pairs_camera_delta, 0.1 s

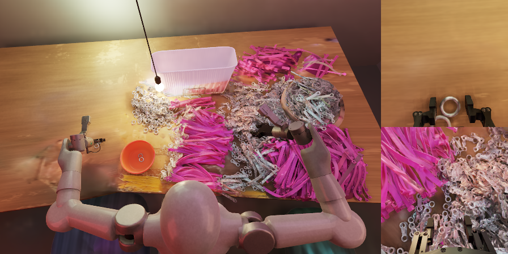R 334 14 1041, -39 -5 92, 71 -65 27, 42. L -566 85 1252, -6 1 100, 99 -15 6, 41. Camera 1198, -1 -39 -92

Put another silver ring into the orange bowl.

R: position x=+0 y=+0 z=+0 grip=+1 | L: position x=-1 y=+1 z=+0 rotation rx=+0.0 ry=-0.2 rz=-0.4 grip=-41
